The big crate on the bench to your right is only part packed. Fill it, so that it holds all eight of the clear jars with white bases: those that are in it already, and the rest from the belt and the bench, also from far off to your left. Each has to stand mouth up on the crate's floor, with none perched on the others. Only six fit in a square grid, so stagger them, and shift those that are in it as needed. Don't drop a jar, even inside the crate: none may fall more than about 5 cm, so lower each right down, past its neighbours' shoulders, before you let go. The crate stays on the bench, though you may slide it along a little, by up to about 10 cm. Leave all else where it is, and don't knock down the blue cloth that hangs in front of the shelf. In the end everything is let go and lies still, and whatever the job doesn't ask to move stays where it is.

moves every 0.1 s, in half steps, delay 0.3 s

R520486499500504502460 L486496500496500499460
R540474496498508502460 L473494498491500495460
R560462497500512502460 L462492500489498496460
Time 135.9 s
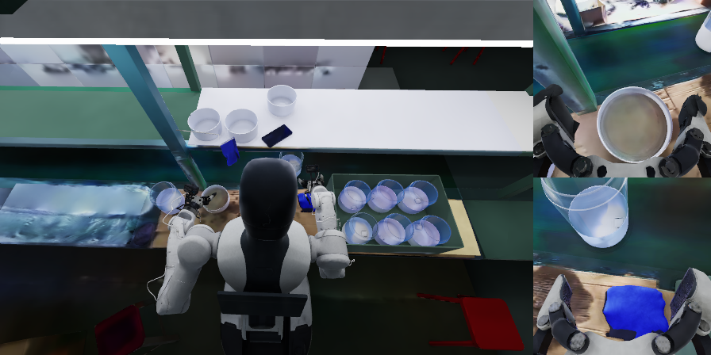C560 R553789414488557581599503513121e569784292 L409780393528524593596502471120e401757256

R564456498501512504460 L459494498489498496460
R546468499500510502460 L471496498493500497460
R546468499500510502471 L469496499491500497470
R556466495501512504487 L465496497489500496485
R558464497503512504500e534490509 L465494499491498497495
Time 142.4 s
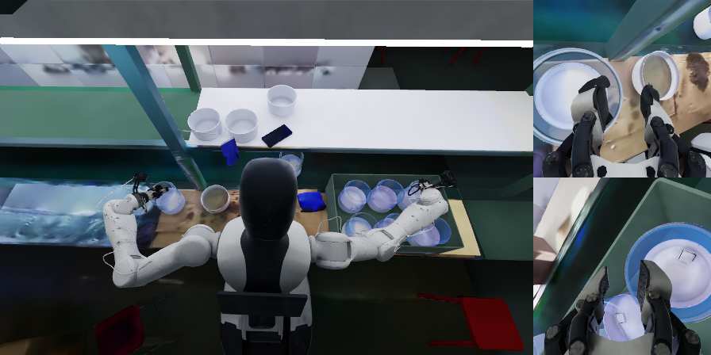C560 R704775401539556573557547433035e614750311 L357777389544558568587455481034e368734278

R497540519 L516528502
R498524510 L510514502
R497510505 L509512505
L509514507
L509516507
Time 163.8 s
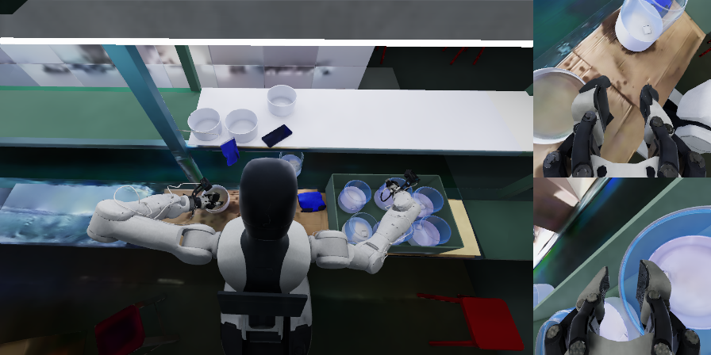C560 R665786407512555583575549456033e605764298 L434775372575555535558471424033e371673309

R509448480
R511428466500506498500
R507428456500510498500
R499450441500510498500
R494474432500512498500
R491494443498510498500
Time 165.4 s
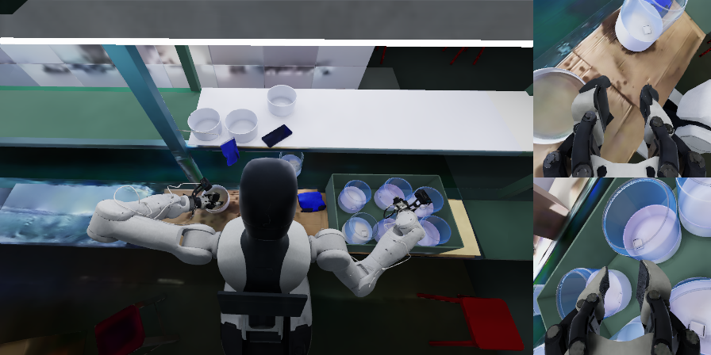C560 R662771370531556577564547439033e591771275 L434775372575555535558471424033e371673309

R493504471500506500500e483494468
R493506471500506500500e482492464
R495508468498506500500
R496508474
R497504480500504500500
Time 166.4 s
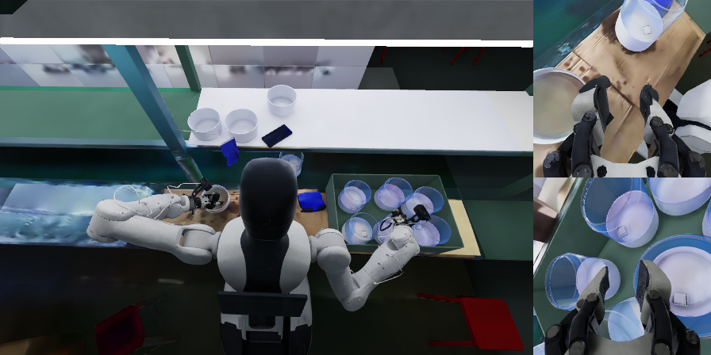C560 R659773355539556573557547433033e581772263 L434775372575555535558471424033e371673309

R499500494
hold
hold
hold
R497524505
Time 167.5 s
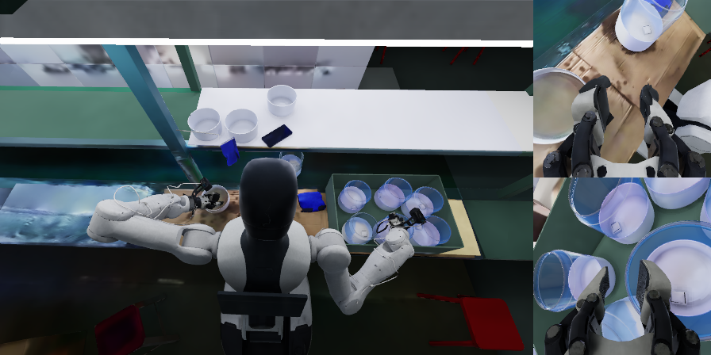C560 R657780354539557572557547432033e577772261 L434775372575555535558471424033e371673309

R499518508
R501516508e503496495
R501514508e503496495
R501514506
R501514506
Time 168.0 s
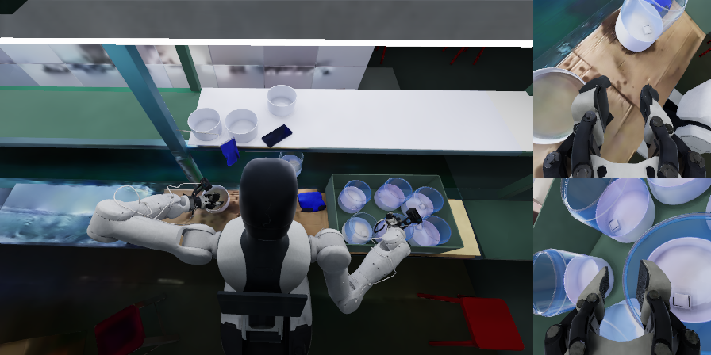C560 R657785357539557572557547432033e576773261 L434775372575555535558471424033e371673309

R501508504
hold
hold
hold
R500500502500502500466
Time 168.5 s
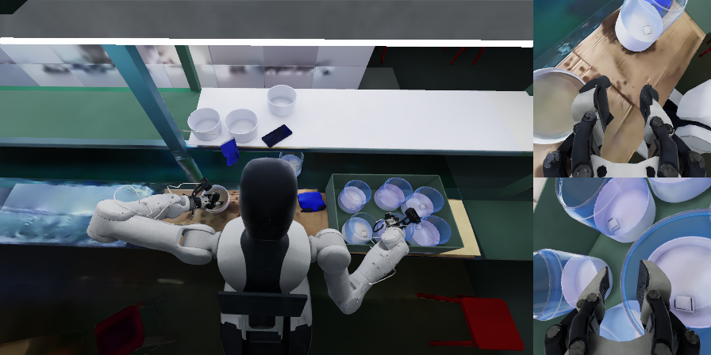C560 R657788357539557572557547432033e576772261 L434775372575555535558471424033e371673309

R500500502500502500466
R500500502500500500479
R500500500500500500494
R500500500500500500494
R502500500500500500494
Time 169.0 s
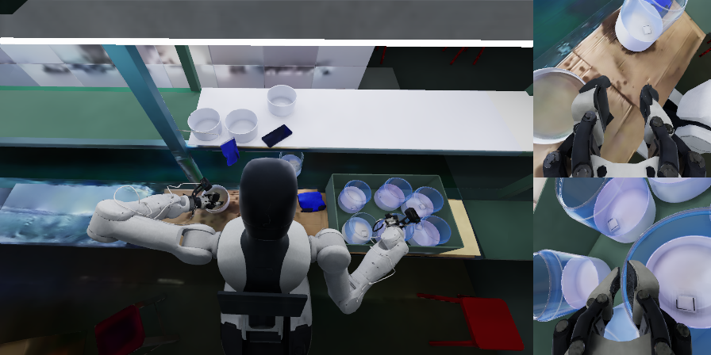C560 R657788358539557572556547432007e576773261 L434775372575555535558471424033e371673309

R505490505
R510482511
R523484531502500500494
R531490542504502499494
R526494538504500501494
R521494531
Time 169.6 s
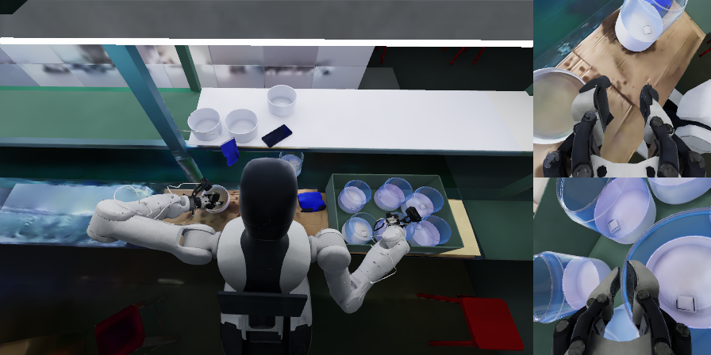C560 R659787359539558572556547432006e578772262 L434775372575555535558471424033e371673309

R518494528504500499494
R516496526
R516496522
R513494518
R510494515502500500494
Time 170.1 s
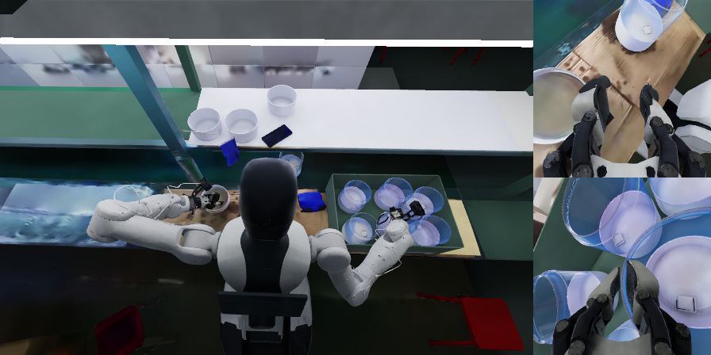C560 R664786367539556573555549433006e585772268 L434775372575555535558471424033e371673309

R507496509
R505498509
R506502511
R508504513502500500494
R505500509
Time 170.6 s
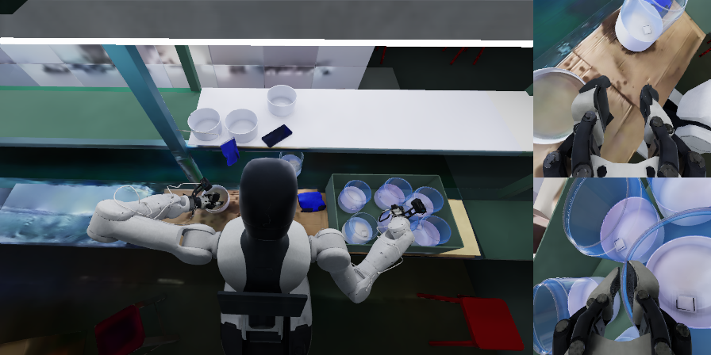C560 R667786370539556573555550433006e587772271 L434775372575555535558471424033e371673309

R503498504
hold
hold
hold
R500498502502500500529
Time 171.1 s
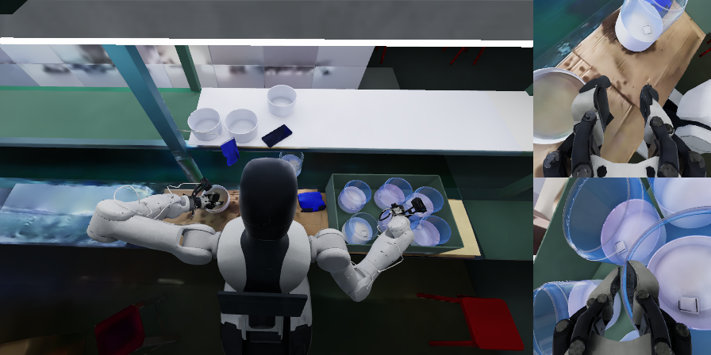C560 R668787371539555574555550433006e588772272 L434775372575555535558471424033e371673309

R500498502502500500529
R500500500500500500522
R500502498500500500505
hold
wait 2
R500474488
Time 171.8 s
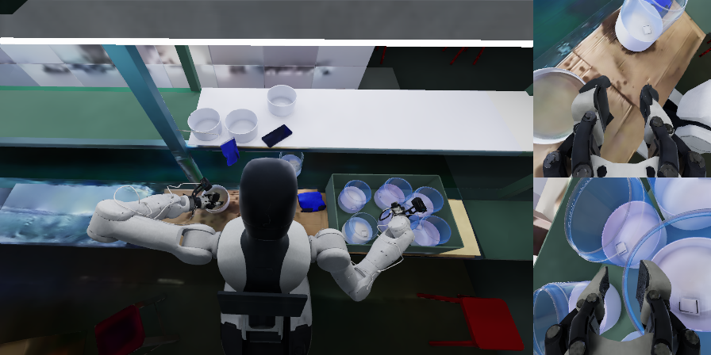C560 R668787372539555574555551434033e588772272 L434775372575555535558471424033e371673309

R501448478
R491428471500494498500
R479426467498486498500
R459448468497480496500
R441470473497476494500
R446490478498482498500
R446496478498482498500
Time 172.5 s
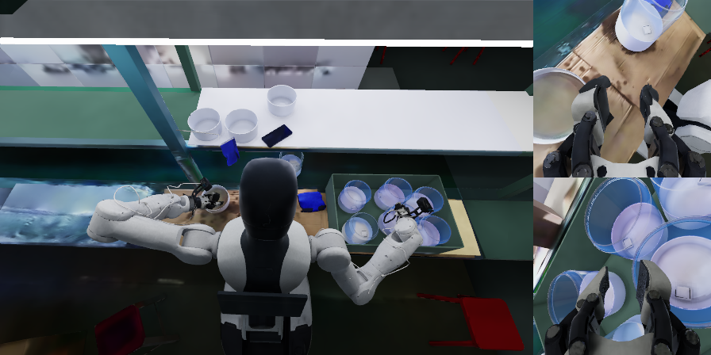C560 R664774366534555576560550437033e589770269 L434775372575555535558471424033e371673309

R436500478498478498500
R442502479498482498500
R442502479498482498500e479480455
R434504478498480498500e478474447
R442508477496482499500
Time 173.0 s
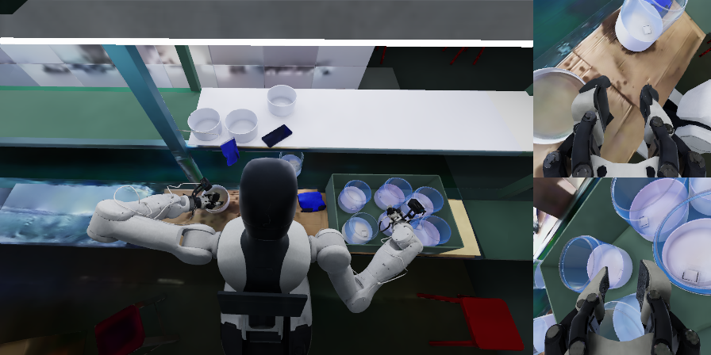C560 R649771361520555581571548449033e584769261 L434775372575555535558471424033e371673309

R440506477496482499500
R434504476498478498500
R440504479498482498500e479468455
R442508479498482498500e482458448
R438512477496480499500
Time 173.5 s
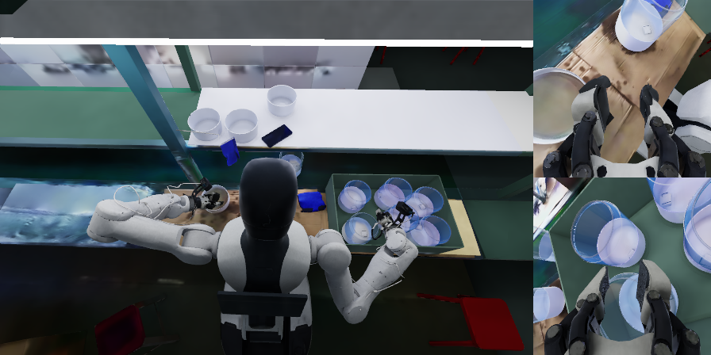C560 R633771356507556582580546462033e578765252 L434775372575555535558471424033e371673309

R442510479496482501500
R464506487498490500500
R472506490500492498500e491468471
R470508490500490498500e495462468
R470512487496490501500
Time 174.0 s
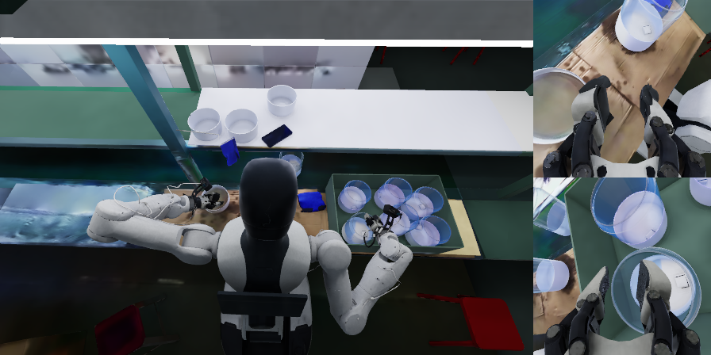C560 R619773351494557582585545474033e573759244 L434775372575555535558471424033e371673309

R476508490498492500500
R479506493
R481506495498496500500
R483506497498494500500e500478486
R485506494e502476486
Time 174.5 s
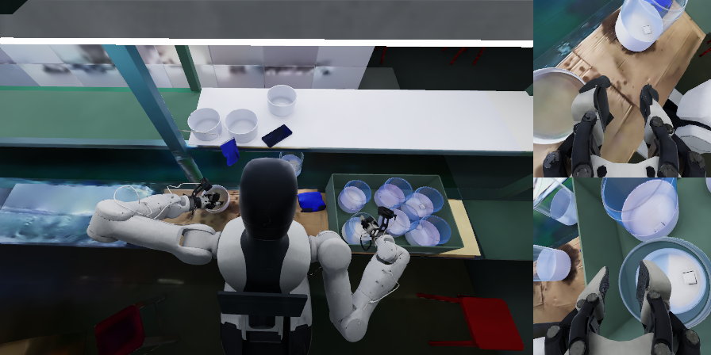C560 R613774349489557581588544480033e571754239 L434775372575555535558471424033e371673309

R485506494498496500500
R487504496
R492502499
R496502499
hold
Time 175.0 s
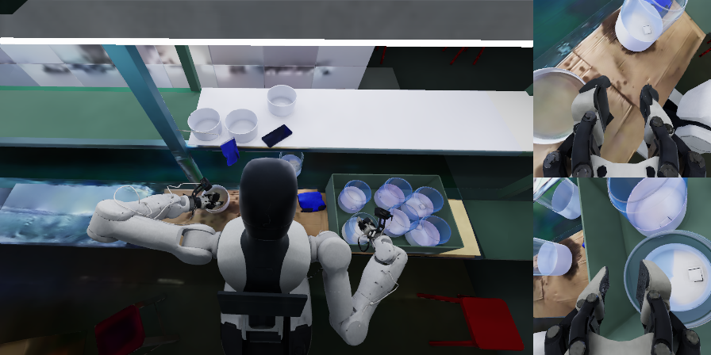C560 R610775348487558580588544483033e569752237 L434775372575555535558471424033e371673309

hold
R486524504500498498500
R479544507
R475544510
R479534509
R489518506
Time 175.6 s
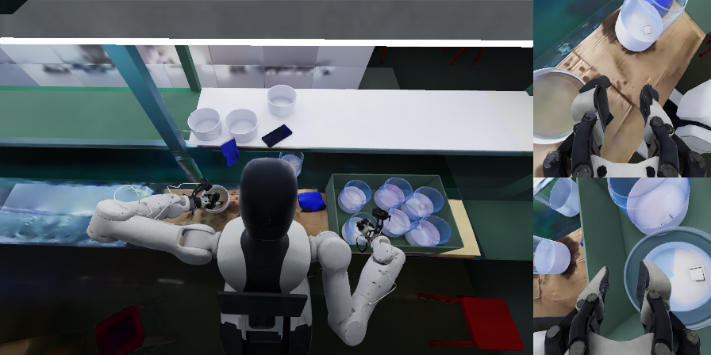C560 R608779348487559580589543483033e568752237 L434775372575555535558471424033e371673309

R493516505
R495518507
R495520507
R495516507
R497514507
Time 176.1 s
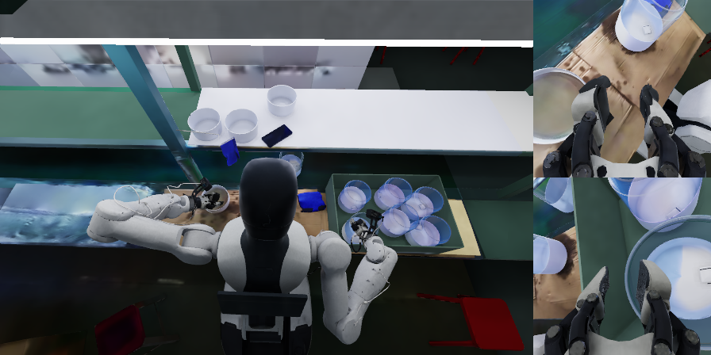C560 R605785349487559580589543483033e564754238 L434775372575555535558471424033e371673309

R497512507
R497512507
R497512507
R496508503
hold
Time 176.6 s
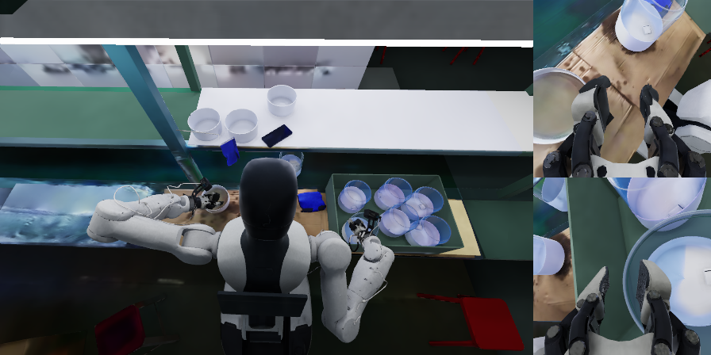C560 R604789351486559580589543483033e564756239 L434775372575555535558471424033e371673309

hold
hold
hold
R500500502502500498466
R500500502502500498466
R500500500500500500479
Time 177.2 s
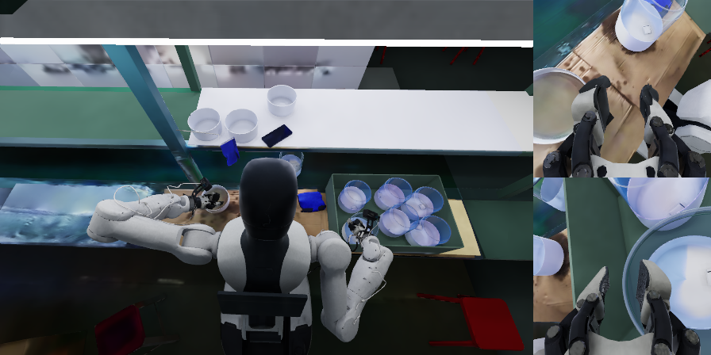C560 R603790351486559580589543483033e563756239 L434775372575555535558471424033e371673309

R500500500500500500493
R500500500500500500493
R502500500500500500493
R510490498
R517482495
R543486489502500502493
R560496485
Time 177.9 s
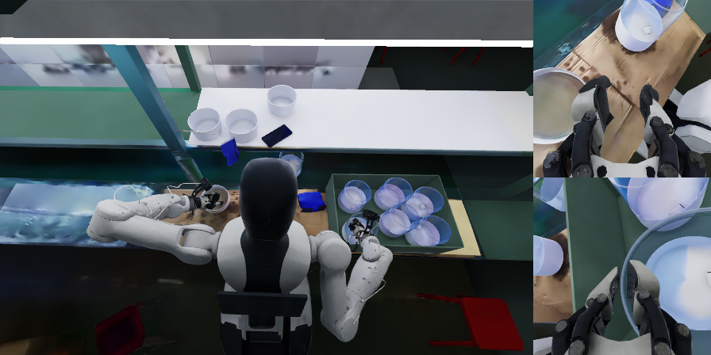C560 R604790351486558580589543484008e564756239 L434775372575555535558471424033e371673309

R556500485500502502493
R545498489503500504493
R537498490
R535498491
R527496494
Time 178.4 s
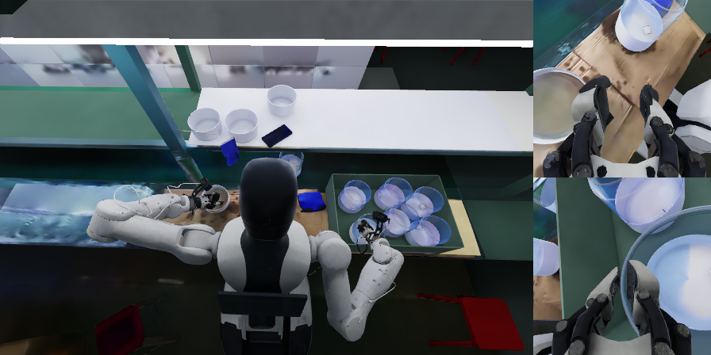C560 R614788349485557581588545484007e570755240 L434775372575555535558471424033e371673309

R524498496502502502494
R520498497
R514496498e516486496
R512498498e516484496
R512506496
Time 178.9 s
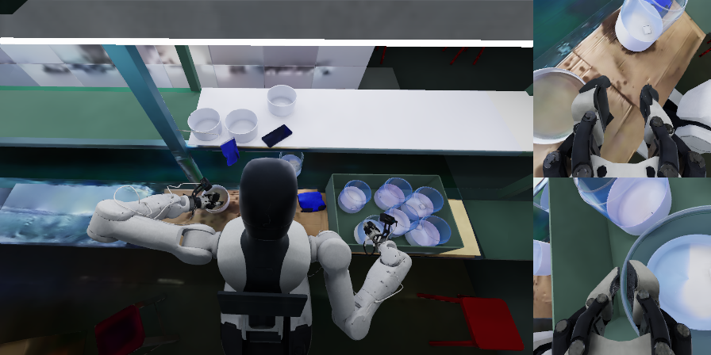C560 R621788346485556581587547484007e574754241 L434775372575555535558471424033e371673309

R512508496
R510504498
R504500501
hold
hold
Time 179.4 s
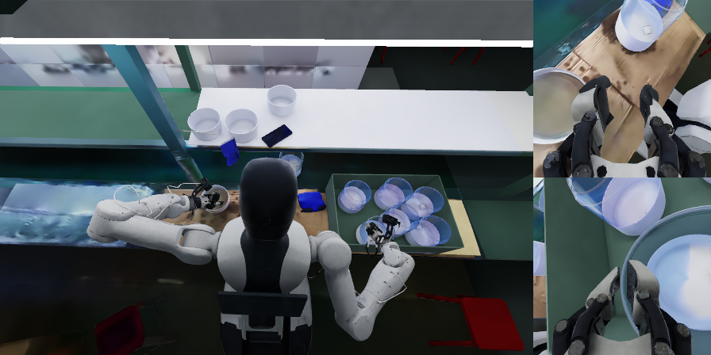C560 R624789346485556581587547484007e576753240 L434775372575555535558471424033e371673309

hold
R502498502500500502528
R500500500500500502528
R500500498500500500521
R500502498500500500505
hold
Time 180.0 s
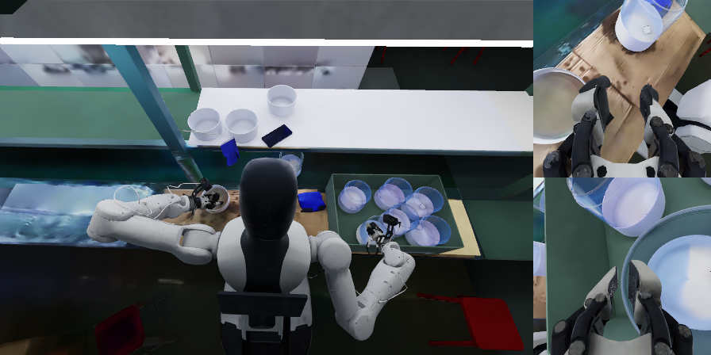C560 R624789346484555582587547484020e577753240 L434775372575555535558471424033e371673309

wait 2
R507476491
R516452483
R520442485497498492500
R517444491496494488500
R510456515497488478500
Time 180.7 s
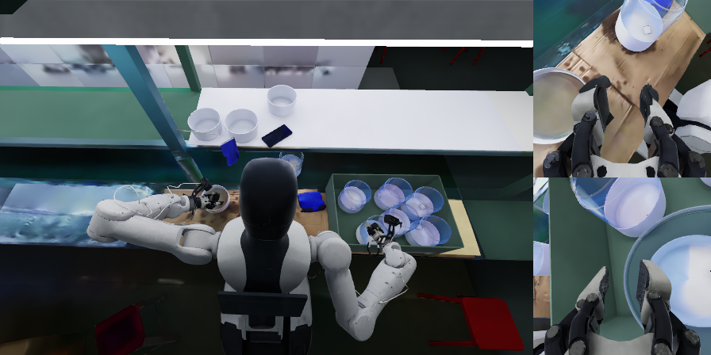C560 R625786345484555582586548485034e577752240 L434775372575555535558471424033e371673309

R509470531495486470500e535478505
R504478550495484468500e543486514
R502486554495482468500
R502490564499482468500
R503492568499482468500
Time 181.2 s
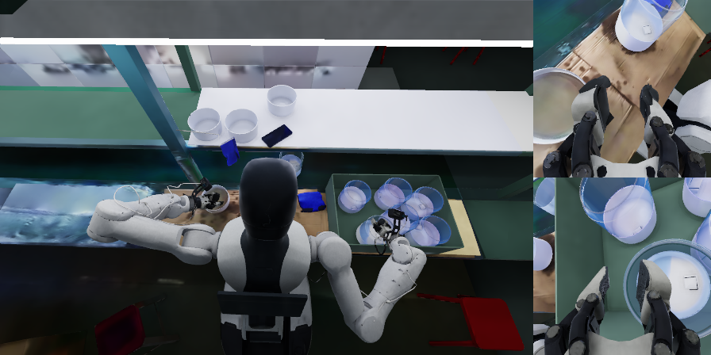C560 R628775348488560579594532490034e583747240 L434775372575555535558471424033e371673309

R501496571501482467500
R501496573501482467500
R499498573501482467500
R501498573503482467500e536518547
R501500571503482469500e530518548
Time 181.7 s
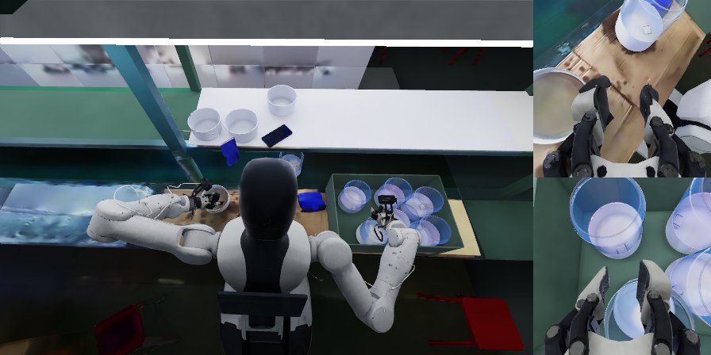C560 R630774363495564577600503503034e594748248 L434775372575555535558471424033e371673309

R501498573505482469500
R499498545503488481500
R498502537504490485500
R502502542503490481500
R499502543503490481500
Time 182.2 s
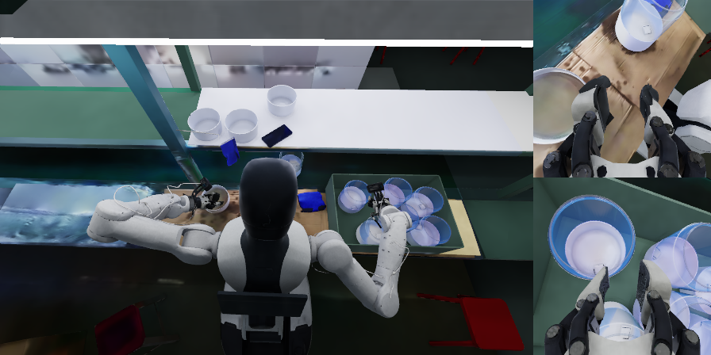C560 R631774380502563578595475517034e603750258 L434775372575555535558471424033e371673309

R500500526502494490500
R501500520503494491500
R501500522502494490500
R499502522500494490500
R499502518501496492500
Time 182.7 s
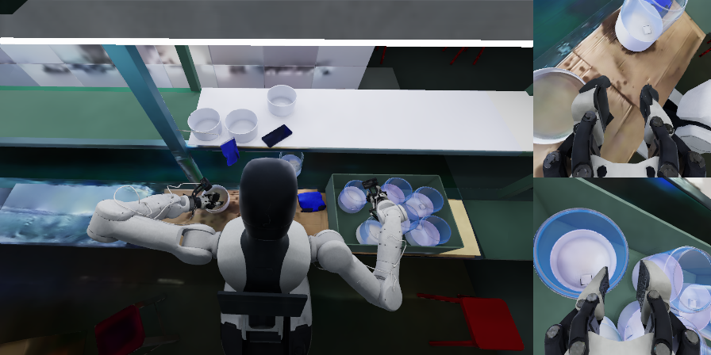C560 R632774388505560580589461523034e607749263 L434775372575555535558471424033e371673309

R500500516503498493500
R500500514503496493500
R500500516501496494500
R500500516501496494500
R500500510
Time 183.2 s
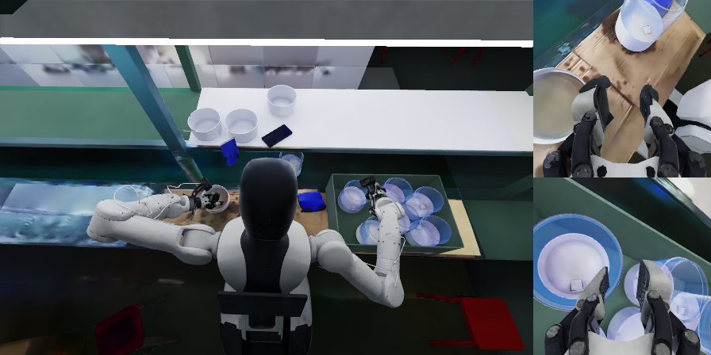C560 R632774392506558581586455526034e608748265 L434775372575555535558471424033e371673309

hold
hold
hold
R504520512
R507536521
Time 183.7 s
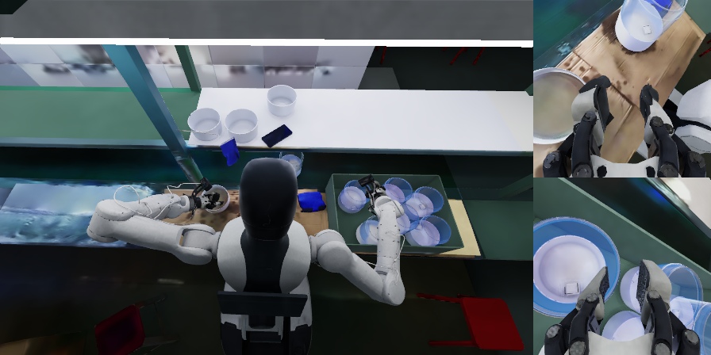C560 R632775394506558582584452527034e610748267 L434775372575555535558471424033e371673309

R507540519496500501500
R504526514
R504520512
R505520509
R505520507
R505516505
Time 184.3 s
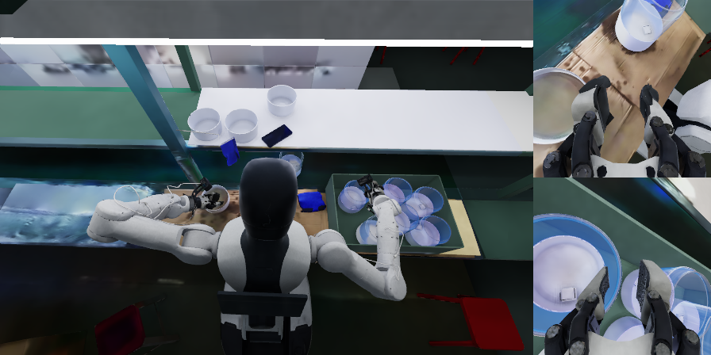C560 R633781398507558581584452528034e611747270 L434775372575555535558471424033e371673309

R503514506
R503512506
R503512506
R503512506
R503508504
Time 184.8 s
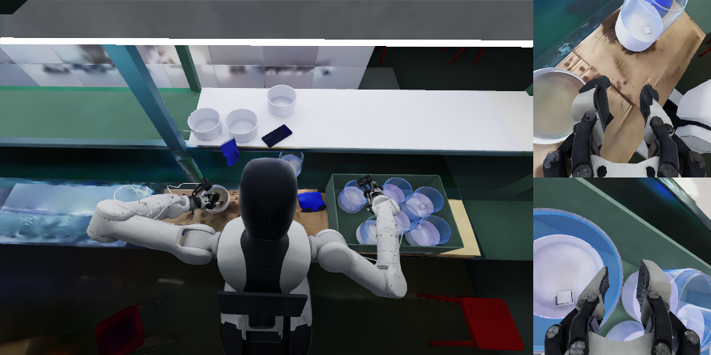C560 R634786400506558581584452528034e612747272 L434775372575555535558471424033e371673309

hold
hold
hold
hold
R500498500500500500466
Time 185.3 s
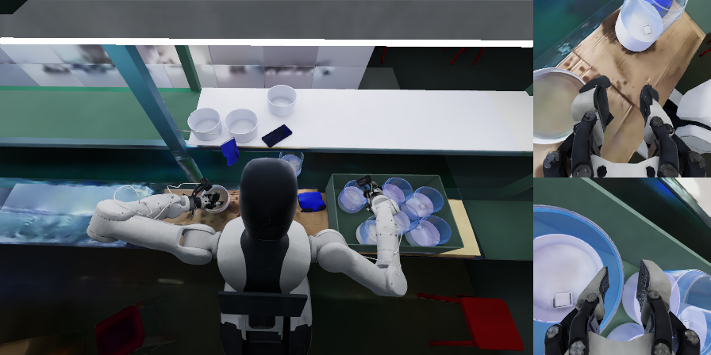C560 R635787401506558581584453528034e613747272 L434775372575555535558471424033e371673309

R500498500500500500466
R500500500500500500479
hold
hold
hold
R492492487
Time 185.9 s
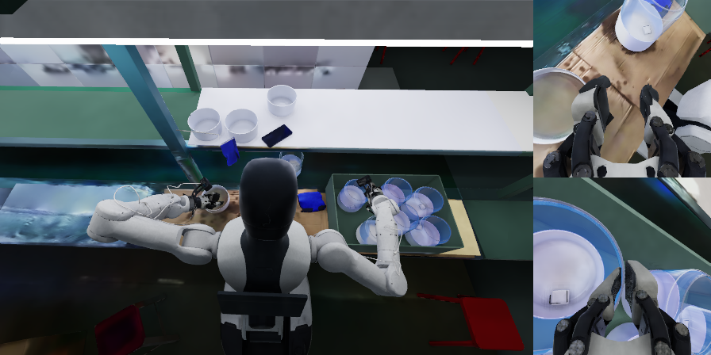C560 R635787401507559581584452527004e612747272 L434775372575555535558471424033e371673309

R486484474502496500497
R477488453502492498497
R472498440502492498497
R475504441500494498497
R477502441502494498497
